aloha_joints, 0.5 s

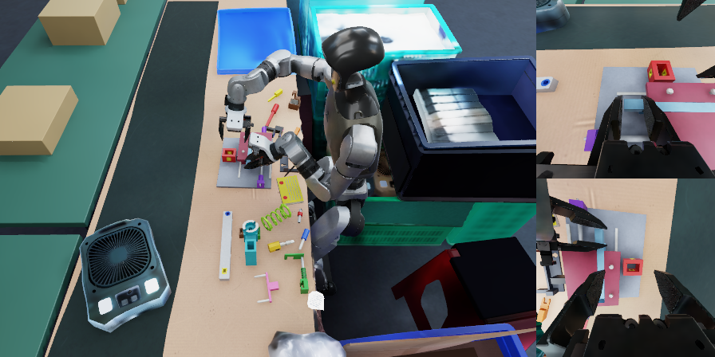R joints -81 -49 61 2 17 52 65, 329 -81 116, 14 29 -95, 99 -5 13, 67. L joints -25 -1 -36 -19 -48 53 68, 292 -24 60, 79 -9 -60, -10 -100 2, 25. Camera 260 737 948, -3 -61 -79, -100 5 0
[-0.428, -0.022, -0.623, -0.334, -0.835, 0.930, 1.191, 0.31, -1.420, -0.862, 1.072, 0.042, 0.295, 0.903, 1.138, 0.82]

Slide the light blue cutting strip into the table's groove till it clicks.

[-0.436, -0.031, -0.630, -0.323, -0.841, 0.916, 1.187, 0.00, -1.420, -0.862, 1.072, 0.042, 0.295, 0.903, 1.138, 0.84]
